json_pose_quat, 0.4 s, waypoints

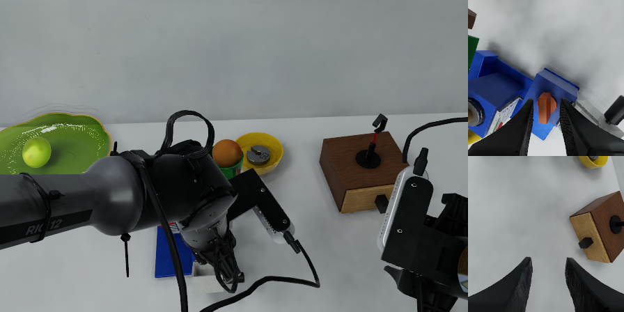R 244 -171 112, 60 17 -79, 77 -38 50, 34. L 306 66 60, 32 2 -95, -82 -50 -29, 25. Camera 8 25 540, 69 0 -72, -3 -100 -3
{"right": {"position": [0.244, -0.171, 0.112], "rotation": [0.110, 0.773, 0.544, 0.308], "gripper": 0.034}, "left": {"position": [0.306, 0.066, 0.060], "rotation": [0.089, -0.856, 0.491, -0.138], "gripper": 0.025}}

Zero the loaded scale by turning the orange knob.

{"right": {"rotation": [0.111, 0.771, 0.546, 0.309], "gripper": 0.036}, "left": {"position": [0.311, 0.067, 0.058], "rotation": [0.094, -0.855, 0.490, -0.140]}}
